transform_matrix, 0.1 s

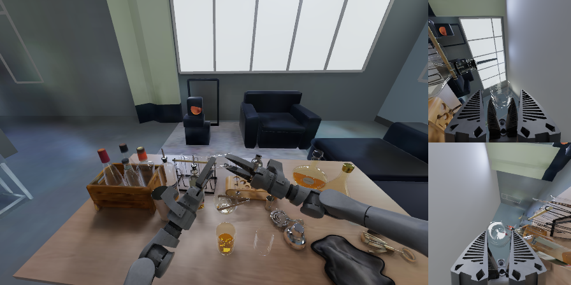R 398 -37 308, 43 87 24, 40 6 -92, 65. L 380 29 301, 78 -50 37, -47 -7 88, 103. Base. Camera -117 23 696, 87 -1 -50, -2 -100 -1
right matrix: 0.813 0.398 0.425 0.398 -0.485 0.058 0.873 -0.037 0.323 -0.915 0.240 0.308; gripper: 0.065
left matrix: 0.418 -0.466 0.780 0.380 0.860 -0.072 -0.505 0.029 0.291 0.882 0.371 0.301; gripper: 0.103
base: 0.000 0.000 0.000

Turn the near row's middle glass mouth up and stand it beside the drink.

right matrix: 0.814 0.395 0.426 0.397 -0.484 0.058 0.873 -0.037 0.320 -0.917 0.238 0.306; gripper: 0.059
left matrix: 0.418 -0.467 0.779 0.386 0.860 -0.071 -0.505 0.024 0.291 0.882 0.372 0.304; gripper: 0.104
